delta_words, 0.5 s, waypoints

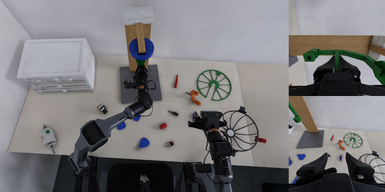R 289 808 234, 0 63 78, 100 -2 1, 54. L -5 774 487, -9 1 100, 0 -100 1, 10. Camera 1088, 2 93 37, 100 -2 0

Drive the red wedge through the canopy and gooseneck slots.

R down 1 near 1 tipaway 0 open 1 L right 2 up 13 near 3 tipaway 1 ccw 1 tipleft 1 close 10
